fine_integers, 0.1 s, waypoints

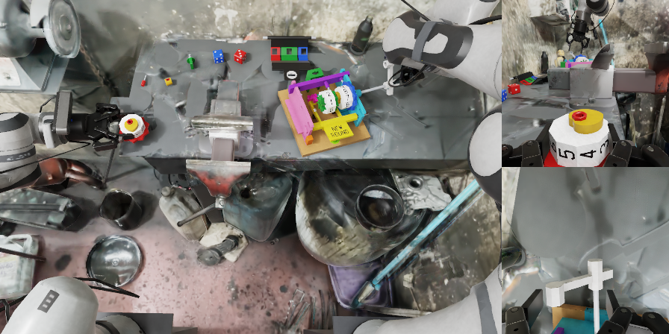R 710 -391 131, 24 6 -97, -93 -27 -25, 72. L 558 332 62, 11 -99 -10, -99 -11 0, 63. Camera 72 -2 922, 39 0 -92, 2 -100 1
71007,-39111,13145,-23465,17650,-2349,7223,55772,33202,6166,13644,-12290,12399,6286

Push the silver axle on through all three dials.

68284,-40864,12121,-23695,17363,-2136,7159,55781,33176,6143,13588,-12252,12510,2232
